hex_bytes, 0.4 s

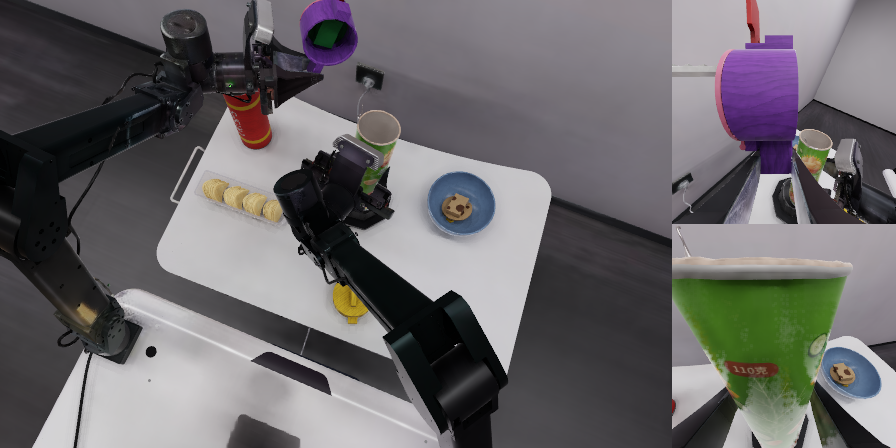R 57 736 343, 52 34 78, 84 -1 -55, 68. L -34 605 436, 99 9 12, 14 -26 -96, 31. Camera 912, 0 95 30, 100 0 0

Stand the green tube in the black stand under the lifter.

7867FB8337F37F27F8AF1800800800800800800FFF
